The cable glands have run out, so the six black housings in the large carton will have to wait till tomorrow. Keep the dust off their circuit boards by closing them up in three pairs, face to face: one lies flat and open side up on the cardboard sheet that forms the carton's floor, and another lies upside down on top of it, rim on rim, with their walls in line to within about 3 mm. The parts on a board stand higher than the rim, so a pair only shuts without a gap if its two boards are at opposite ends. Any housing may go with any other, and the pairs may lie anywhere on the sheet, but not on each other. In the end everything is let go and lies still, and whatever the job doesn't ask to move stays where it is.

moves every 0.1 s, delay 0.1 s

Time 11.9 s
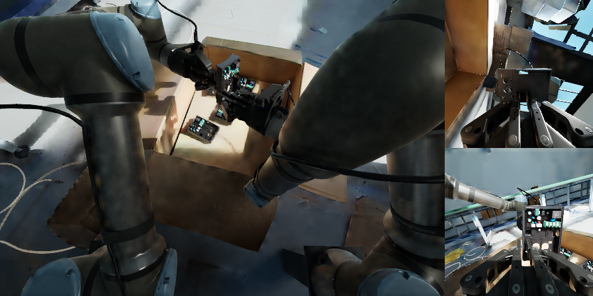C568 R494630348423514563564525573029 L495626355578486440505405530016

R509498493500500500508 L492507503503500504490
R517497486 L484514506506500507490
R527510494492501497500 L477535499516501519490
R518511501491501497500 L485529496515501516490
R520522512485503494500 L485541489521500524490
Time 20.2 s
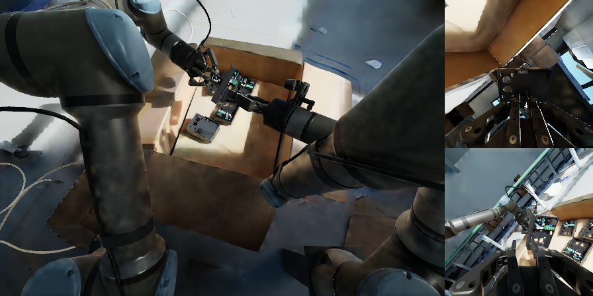C568 R509625344423528558557571542037 L498640362576522439562448559016

R578517497477494482500 L526562514508490550490
R578517497477494482500 L525562514508487549490
R574515498478494483500 L525562515511483547490
R552510499486496489500 L516539510507489530490
R552509499485496488500 L516539509509487529490
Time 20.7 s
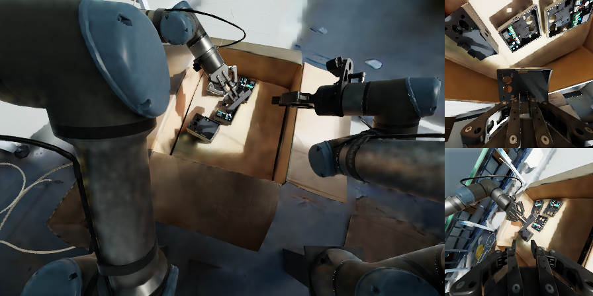C568 R542633343431563535572565524037 L509667368549577459572491569016

R559513498482495487500 L517544511512484531490
R578514499477494483500 L525563514517477542490
R571515498479494485500 L522557514517478537490
R561512498482495487500 L520552512516480532490
R542509499488496491500 L514537509513485523490
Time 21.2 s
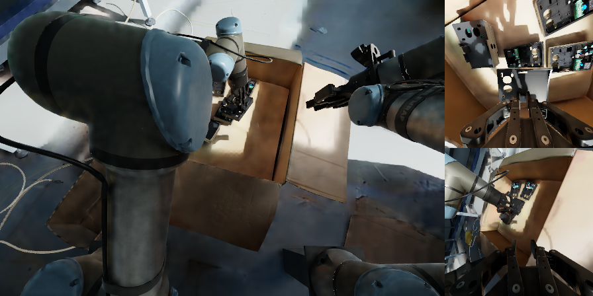C568 R569639342445583508583554512037 L518688374510599487549506587016

R531507499492497493500 L510527505509490516490
R514504500496498497500 L504512502504495507490
R506502500 L503506501502498503490
R500500501
hold
